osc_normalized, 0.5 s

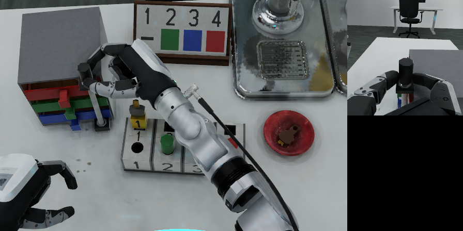R 420 168 188, -11 98 -17, 99 11 2, 19, tips 11 115 167, 7 155 175, -1 112 105, -22 117 102, -41 128 102. L 218 187 131, 3 -70 -71, 99 -6 9, 29, tips 14 111 163, 20 162 176, 17 111 102, 38 117 97, 57 126 94. Camera -18 -4 843, 48 3 -88, 2 -100 -3

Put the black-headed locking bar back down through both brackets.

[0.006, -0.007, -0.008, 0.014, 0.005, -0.004, 1.00, 0.000, 0.000, 0.000, 0.000, 0.000, 0.000, 0.000, 0.000, 0.000, 0.000, 0.000, 0.000, 0.000, 0.000, 0.000, 0.000, 0.000, 0.000, 0.000, 0.000, 0.000, 0.28, 0.000, -0.006, 0.002, 0.000, 0.000, 0.000, 0.000, 0.000, 0.000, 0.000, 0.000, 0.000, 0.000, 0.000, 0.000]
